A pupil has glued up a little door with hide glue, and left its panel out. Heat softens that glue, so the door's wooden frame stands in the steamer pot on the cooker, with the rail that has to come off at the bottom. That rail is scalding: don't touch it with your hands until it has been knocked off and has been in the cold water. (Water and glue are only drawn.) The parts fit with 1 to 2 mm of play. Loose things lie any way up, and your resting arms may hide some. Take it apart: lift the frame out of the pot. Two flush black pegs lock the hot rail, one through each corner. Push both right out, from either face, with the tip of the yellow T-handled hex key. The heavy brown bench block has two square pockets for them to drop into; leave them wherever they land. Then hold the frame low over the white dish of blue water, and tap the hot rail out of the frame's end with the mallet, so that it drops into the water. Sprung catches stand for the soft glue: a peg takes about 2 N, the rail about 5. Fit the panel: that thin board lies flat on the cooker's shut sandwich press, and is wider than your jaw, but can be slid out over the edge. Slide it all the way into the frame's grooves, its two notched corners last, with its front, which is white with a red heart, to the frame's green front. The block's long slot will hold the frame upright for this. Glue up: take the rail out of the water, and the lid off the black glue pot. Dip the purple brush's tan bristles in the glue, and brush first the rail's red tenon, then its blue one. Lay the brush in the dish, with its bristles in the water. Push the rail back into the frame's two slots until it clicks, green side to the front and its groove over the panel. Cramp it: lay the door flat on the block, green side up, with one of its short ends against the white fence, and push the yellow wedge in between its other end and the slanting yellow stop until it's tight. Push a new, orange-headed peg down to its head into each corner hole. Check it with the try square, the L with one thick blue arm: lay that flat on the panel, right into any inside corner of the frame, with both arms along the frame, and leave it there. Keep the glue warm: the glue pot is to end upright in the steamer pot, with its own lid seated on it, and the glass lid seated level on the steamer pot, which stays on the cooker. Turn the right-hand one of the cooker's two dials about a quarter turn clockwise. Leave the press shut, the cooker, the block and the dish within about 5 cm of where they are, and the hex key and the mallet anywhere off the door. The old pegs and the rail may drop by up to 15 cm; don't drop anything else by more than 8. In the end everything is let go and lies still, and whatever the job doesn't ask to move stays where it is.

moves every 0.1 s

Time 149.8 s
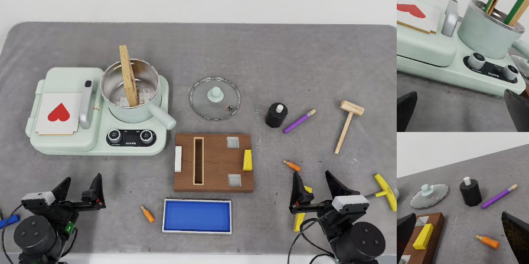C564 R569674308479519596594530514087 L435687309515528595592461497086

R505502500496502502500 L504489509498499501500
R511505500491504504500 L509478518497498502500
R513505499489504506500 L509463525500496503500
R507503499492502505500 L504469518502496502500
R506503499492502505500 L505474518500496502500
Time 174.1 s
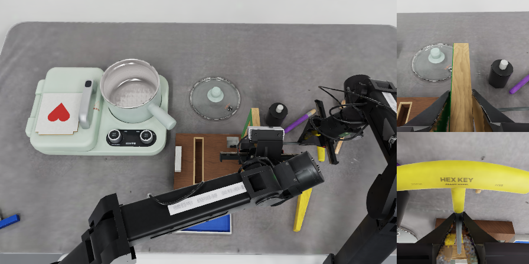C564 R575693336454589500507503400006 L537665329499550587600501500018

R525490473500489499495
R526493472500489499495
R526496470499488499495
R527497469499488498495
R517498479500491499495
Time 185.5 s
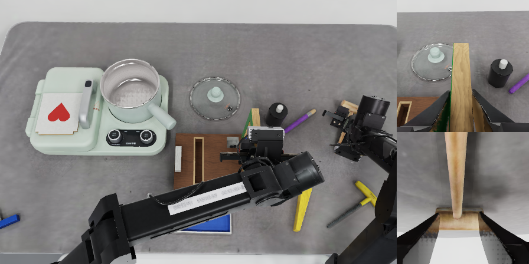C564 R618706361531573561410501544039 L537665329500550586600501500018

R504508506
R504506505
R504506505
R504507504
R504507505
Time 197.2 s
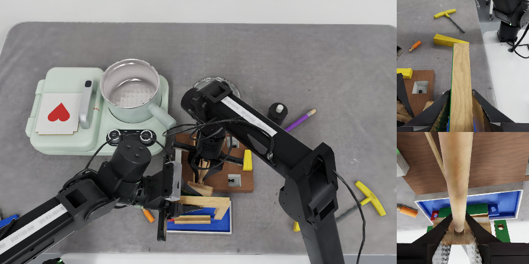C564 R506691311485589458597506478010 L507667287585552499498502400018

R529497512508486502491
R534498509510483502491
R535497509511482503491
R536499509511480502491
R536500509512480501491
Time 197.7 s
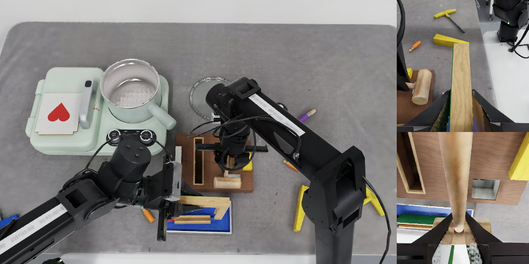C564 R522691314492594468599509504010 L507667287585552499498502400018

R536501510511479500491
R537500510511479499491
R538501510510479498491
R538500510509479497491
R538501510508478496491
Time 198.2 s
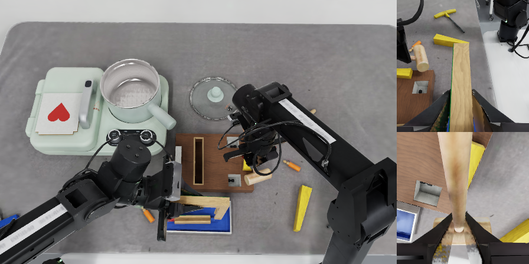C564 R540691318503598482594503535010 L507667287585552499498502400018

R538502510508478496491
R523501507505485497491
R523501507504486496491
R529502507504483495491
R523501506504487496491
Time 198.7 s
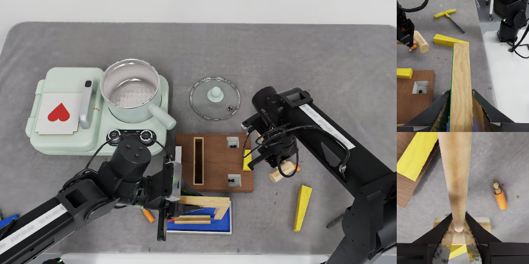C564 R554692321514598490582494557010 L507667287585552499498502400018

R524501508503486496491
R529503508502483495491
R524502506502487495491
R525502507502487494491
R528503507501484493491
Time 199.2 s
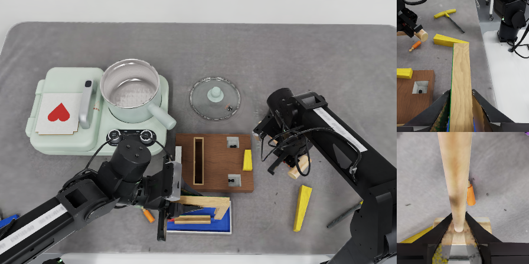C564 R566694323524597496568486572010 L507667287585552499498502400018

R523502506501487494491
R525502507500487493491
R529504508499484492491
R524503506500488494491
R525502507499488493491
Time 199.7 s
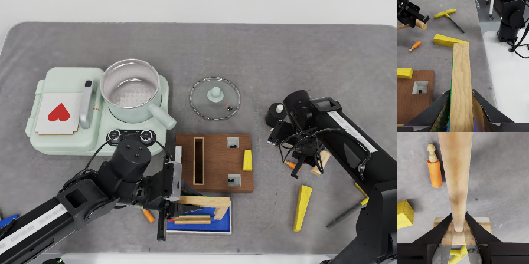C564 R579696325535594500550481584010 L507667287585552499498502400018

R529504508498485492491
R524504506498488493491
R524504506496488492491
R528506508495486491491
R524505505496489493491
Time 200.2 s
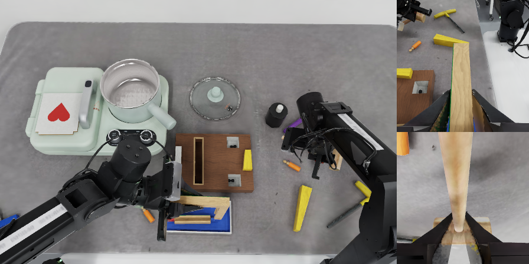C564 R592699328547588502531481593010 L507667287585552499498502400018

R525505506495489492491
R529507508493487490491
R523506506495490492491
R524505506494490492491
R527507507492489491491
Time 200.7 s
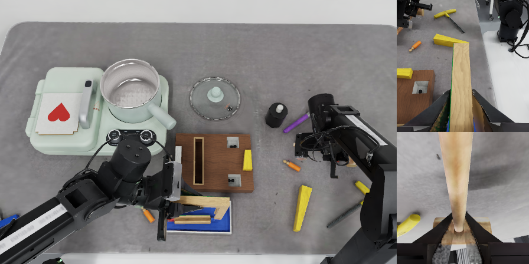C564 R604702330557582502514487598010 L507667287585552499498502400018

R523506505493491492491
R520505504493492493491
R518507505493492494491
R519508504493493494491
R513505503496495496491
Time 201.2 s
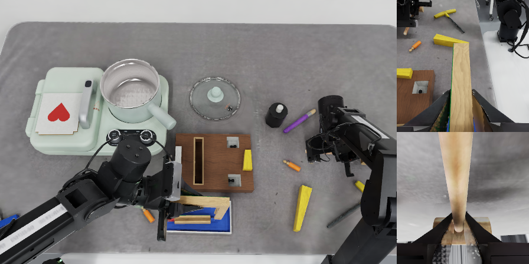C564 R614705332565576500503497600010 L507667287585552499498502400018

R508506502497496497491
R506508501497497498491
R505508501498498498491
R504507501
R504507500498498498491
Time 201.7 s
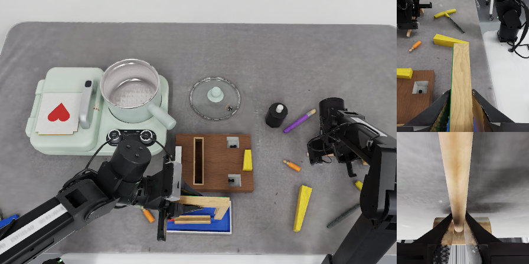C564 R617708333567574500500500600010 L507667287585552499498502400018

R504507500498498498491
R504507500
R503504500
R501502499
R500502498
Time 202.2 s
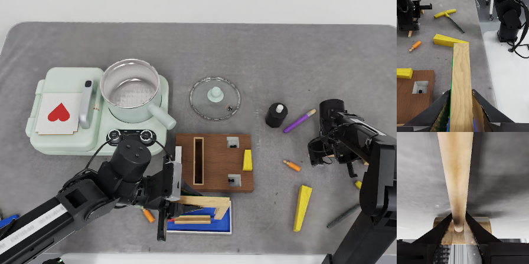C564 R618710333569573500499501600010 L507667287585552499498502400018

R499502498
R499502498
R499502498
R499502499
R499502499
R499502499
R499502499
R499502499499500501540
R499501499499500501540
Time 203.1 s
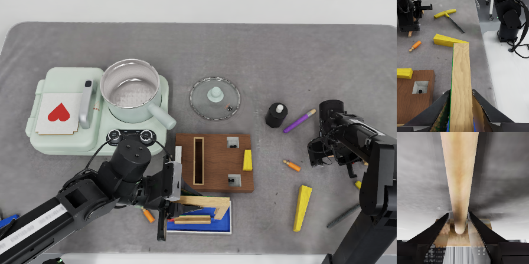C564 R618710333569573500498502600028 L507667287585552499498502400018

R500500500499500500540
R500499502501500500524
R499499502501500500511 L502497510494496497490
R499500502 L505494521488492494490
L508491528484490492490
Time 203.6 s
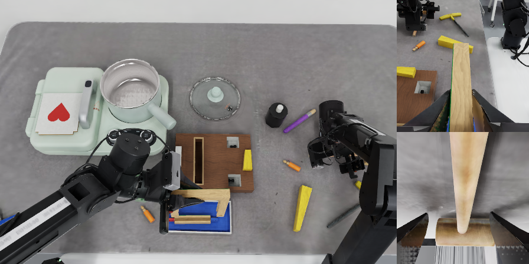C564 R618710332569572499498503600062 L508666292587549500504492400018

L509489529483490492490
L509489528482491491490
L509490528481490491490
R490490500502499500500 L509490528481491491490
R481481499503498499500 L509489529481492491490
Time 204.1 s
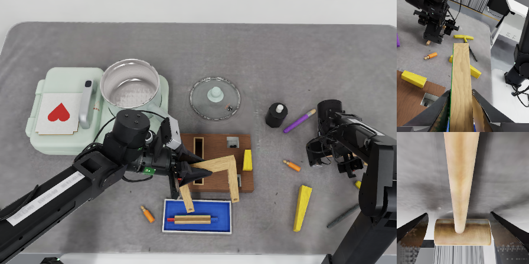C564 R615709333568573502497501600062 L511662306593537502517463409018

R478477497507495497500 L508489530481492491490
R481480493510493495500 L508489530481492491490
R481480493514492494500 L509489531481493491490
R480479496517490493500 L509490531480494492490
R477477495518490494500 L509490531480495492490
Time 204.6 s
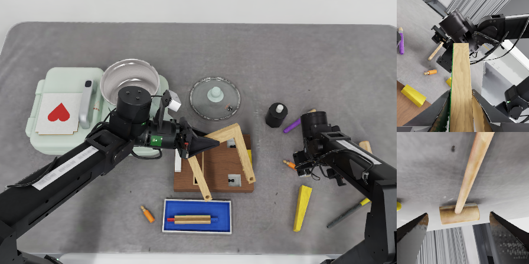C564 R603701330569568525482483597062 L515657321597526504520435426018

R475475494519490494500 L508491531480495492490
R485481497513495496500 L505494520487497494490
R485481496512496497500 L505494519488498495490
R479478493514495497500 L507493522486498495490
R479478493514496497500 L505495522487497495490
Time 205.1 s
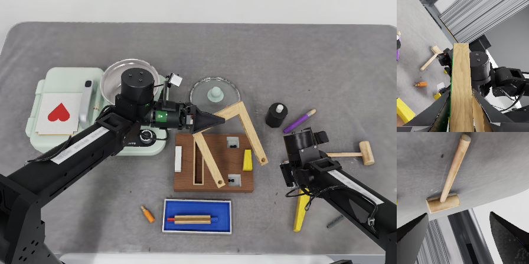C564 R592693327566558547468465588062 L518654332598517503516419444018

R480477494515497498500 L505496521487498495490
R478475492516496499500 L506494524486498495490
R479475493515496499500 L506495523486498496490
R479475493515497500500 L506495523486498496490
R477473492516497501500 L506495524485499495490
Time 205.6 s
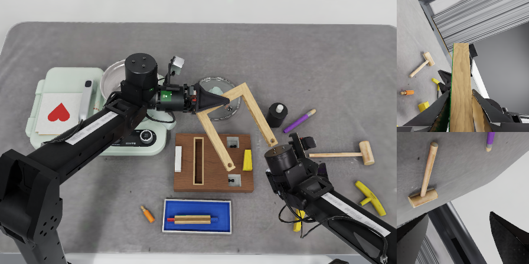C564 R579684324560547565459448575062 L521651342599510503511408463018

R479474492515498501500 L506496524486499495490
R479473492515498501500 L506496525485499496490
R478471492516497502500 L507495526485500496490
R479470494516498504500 L506497525486500496490
R479469495516498505500 L506497525485500496490
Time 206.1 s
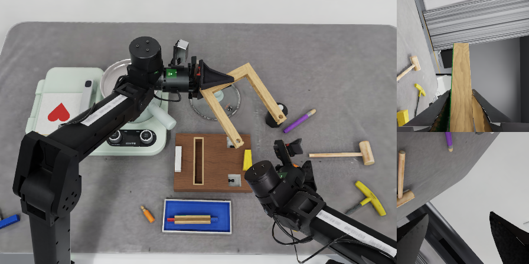C564 R566674321551535578456433559062 L524648354600504501504401484018

R477468495516498505500 L506496527483500497490
R480470496515498505500 L505497525485500497490
R481470496516499507500 L503501515490499499490
R478468497517498509500 L502504506495499500490
R481471498515499508500 L501504503
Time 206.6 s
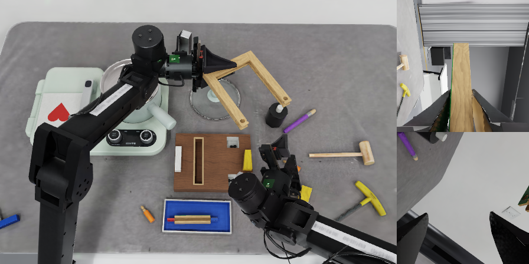C564 R554663319542523588459419541062 L525646360600501500501400499018

R481471499515499509500 L501504503
R477470500515498511500 L501504503
R482475500513499510500 L501504503
R481477501512499510500 L501503503
R476477501513498512500 L501502502
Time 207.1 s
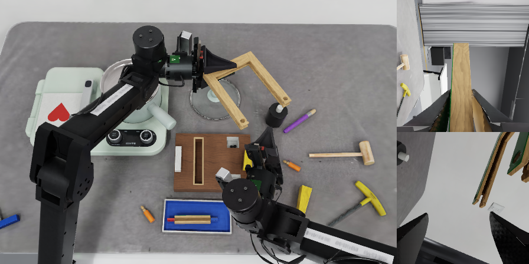C564 R541654320532512594468408522062 L525647361600501500501400500018

R482480501511499511500
R481483502510500512500
R477486503509500513500
R477486502508499513500
R483488502507500513500
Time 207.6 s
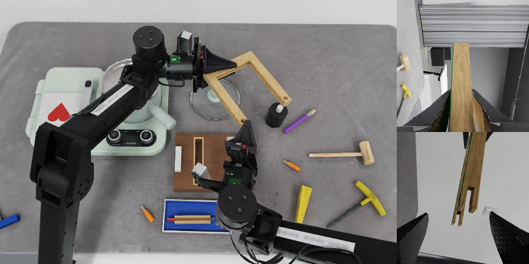C564 R528649322526504597483402509062 L525647361600501501501400500018

R486492502505500510500
R488494501504500509500
R491494501503500508500
R493495501503501507500
R495496501502501506500
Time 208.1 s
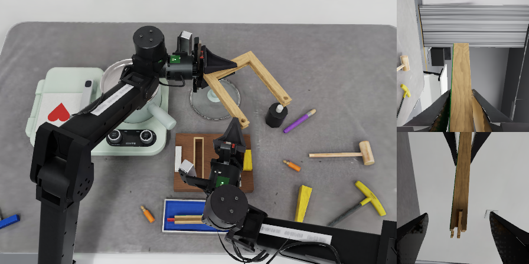C564 R521648323523502597491400504062 L525647361600501501501400500018

R496496500502501505500
R496496500502501505500
R495497500502501505500
R497496500502501505500
R501497500501501504500
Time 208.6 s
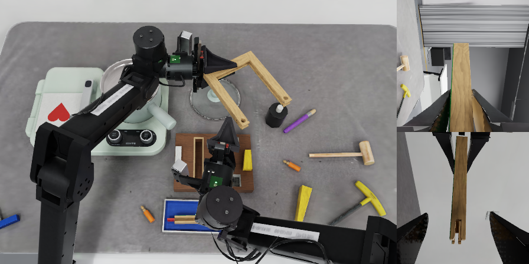C564 R518648323522501598495400502062 L525647361600501501501400500018

R503497500501501503500
R503497500501502503500
R504496500501502503500
R504497500
R504498500
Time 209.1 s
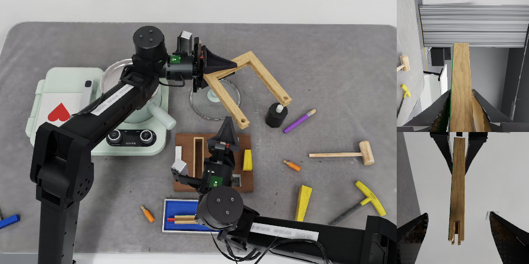C564 R518648323522501598497400502062 L525647361600501501501400500018

R503499500
R502499500
hold
hold
hold
hold
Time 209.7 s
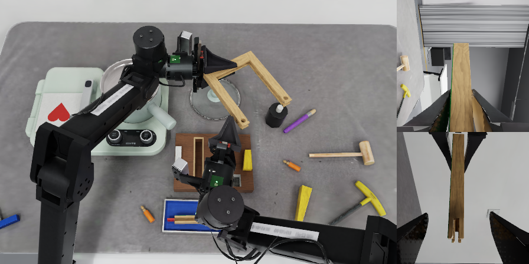C564 R519647323523501597498400501062 L525647361600501501501400500018

R502500510500500501478
R504501517500500501478
R501502515500499500487
R499503513
R499502513
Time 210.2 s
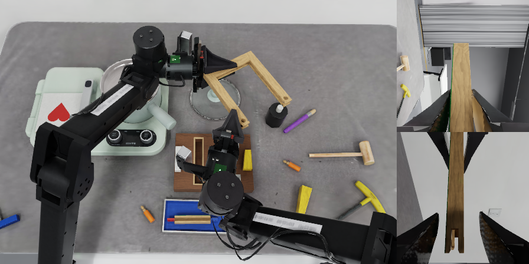C564 R521647330525501597499400501041 L525647361600501501501400500018

R500503512
R499502508
R498503507
R498502508
R499502508
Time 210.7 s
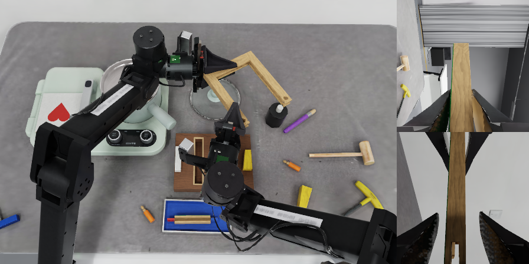C564 R522647334525501597499400501041 L525647361600501501501400500018

R499502508
R499502507
R498503504
R497502501
R497502501
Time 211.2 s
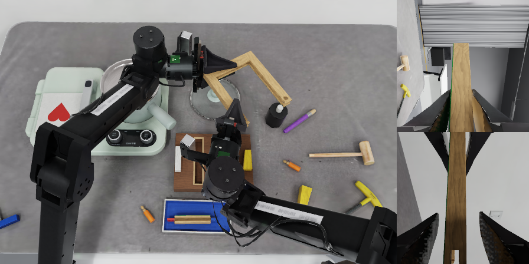C564 R522648335524501597499400501041 L525647361600501501501400500018

R497502500
R497502500
R498502500
hold
hold
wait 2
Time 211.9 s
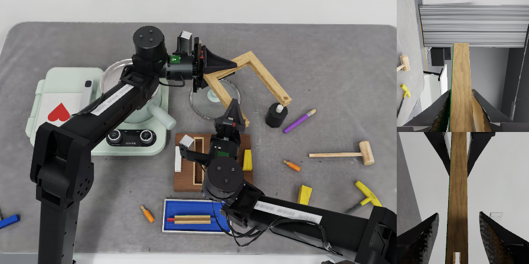C564 R522648336523501597499400501041 L525647361600501501501400500018

R500500500500500501460
R500500500500500501460
R500500500500500500474
R500499500500500500483
R500499500500500500483
R500499500500500500483
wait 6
L500500500500500500517
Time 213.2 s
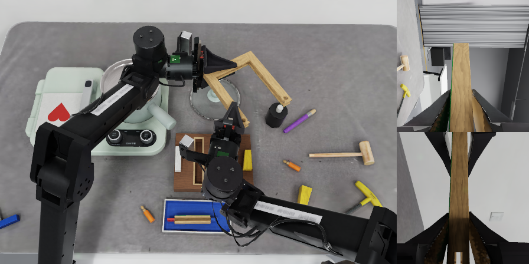C564 R522648336523501597499400502018 L525647361600501501501400500019

L500500500500500500517
L500500500500500500513
hold
hold
hold
hold
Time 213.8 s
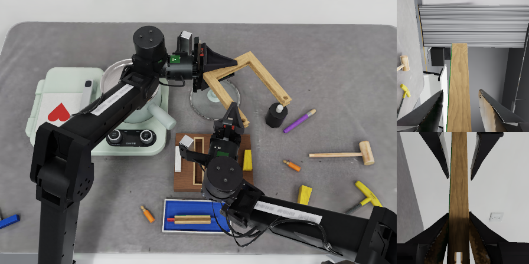C564 R521648336523501597498400502018 L525647361600501501501400500033

L485500500
L470500501501498501500
L461497501503495502500
L459494502505492503500
L476497499503495502500
